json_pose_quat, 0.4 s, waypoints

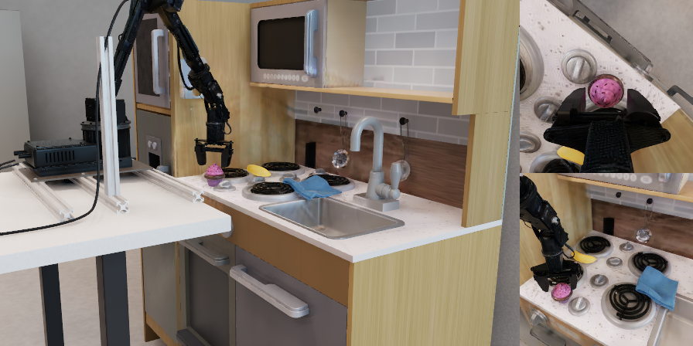R 286 72 59, -2 0 -100, -59 81 2, 50. Camera -365 -1093 311, 55 81 -21, 83 -56 0
{"arm": {"position": [0.286, 0.072, 0.059], "rotation": [0.011, 0.309, -0.951, -0.004], "gripper": 0.050}}

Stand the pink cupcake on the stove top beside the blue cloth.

{"arm": {"position": [0.287, 0.072, 0.042], "rotation": [0.006, 0.308, -0.952, -0.005]}}
